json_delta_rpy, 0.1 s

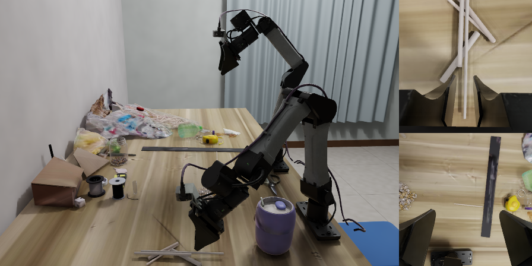R 249 -271 425, 78 -5 -62, 0 -100 7, 87. L 386 376 50, 70 -5 -71, -8 -100 -1, 24. Camera 424 1114 597, -6 -95 -31, -100 6 0

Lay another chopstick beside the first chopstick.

{"left": {"position": {"x": 1.1, "y": 0.0, "z": -2.7}, "grip": 0.28}}
